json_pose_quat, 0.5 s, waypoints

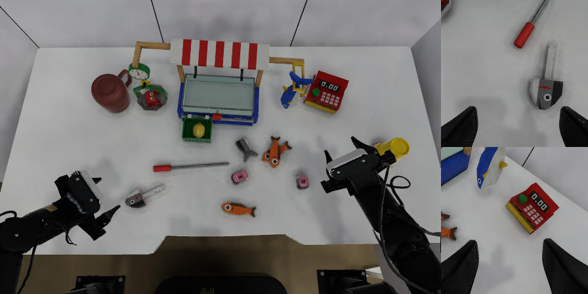R 311 -269 167, 85 10 -51, 35 -84 42, 54. L 226 259 117, 45 -33 -83, -80 -57 -20, 69. Camera 127 2 757, 31 -1 -95, -2 -100 0
{"right": {"position": [0.311, -0.269, 0.167], "rotation": [0.098, 0.827, 0.268, 0.485], "gripper": 0.054}, "left": {"position": [0.226, 0.259, 0.117], "rotation": [0.037, 0.837, -0.463, 0.288], "gripper": 0.069}}

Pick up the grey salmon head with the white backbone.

{"right": {"position": [0.251, -0.281, 0.167], "rotation": [0.070, 0.880, 0.251, 0.397]}, "left": {"position": [0.220, 0.242, 0.066], "rotation": [0.123, 0.820, -0.509, 0.229], "gripper": 0.072}}
